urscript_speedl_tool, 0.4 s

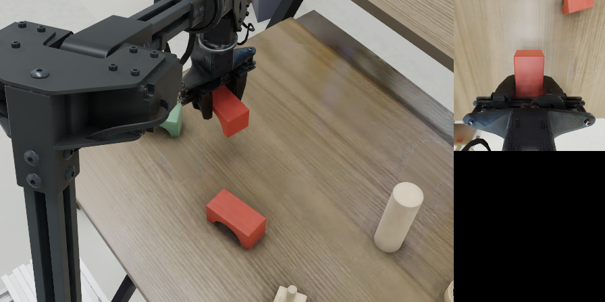R -10 499 456, -2 100 2, -81 0 -59, 30. Camera 576, 0 80 61, 100 0 0

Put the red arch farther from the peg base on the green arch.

speedl(in_tool([-0.110, 0.035, -0.005, -0.01, -0.02, -0.73]), a=5)
rq_move(166)
